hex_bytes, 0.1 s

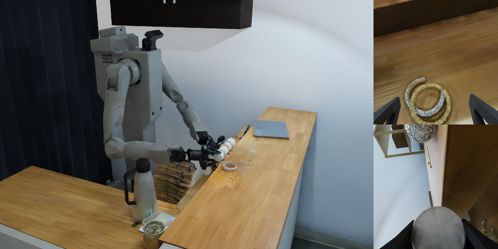R 164 750 1562, 98 14 14, -16 98 9, 49. L 263 890 1851, 75 34 -56, -63 14 -76, 75. Base. Head 0 40. Camera 960, 0 34 94, 100 0 0

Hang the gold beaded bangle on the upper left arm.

8008008008008008008147D280780580E7EF84E27D800800800800800
